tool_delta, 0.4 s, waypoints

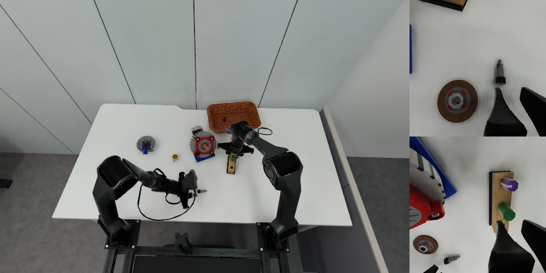R 155 912 455, 0 100 -2, 99 -1 -17, 29. L -35 977 295, 58 81 10, 18 0 -98, 30. Camera 1014, 1 85 52, 100 -2 0

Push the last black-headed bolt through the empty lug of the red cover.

R506500503500503498501 L500500500500500500501
